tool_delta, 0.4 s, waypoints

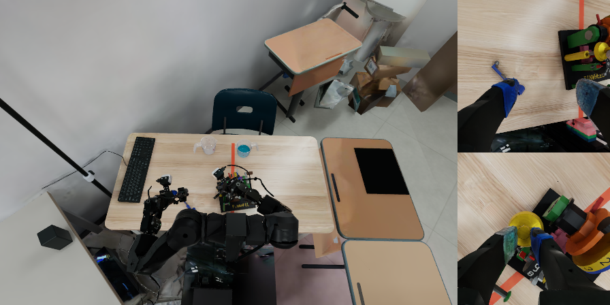R -20 1122 450, -37 86 36, 71 1 71, 12. L -201 1058 397, 36 75 56, 91 -41 -4, 54. Camera 1268, 2 87 50, 100 -2 0

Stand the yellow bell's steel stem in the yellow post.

R495500504501500500488 L499500500500500501501
